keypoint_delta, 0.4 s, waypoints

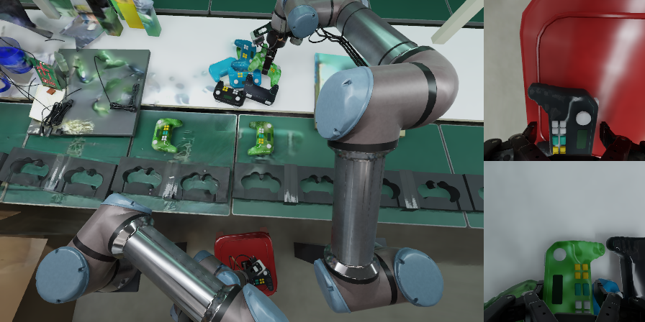R 104 698 661, -19 97 -12, -28 -17 -95, 72. L 59 1051 -181, 36 93 -11, -13 16 98, 88. Camera 757, 0 94 33, 100 0 0

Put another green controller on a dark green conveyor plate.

R501468500488493459510506537 L492469503501499495499500504
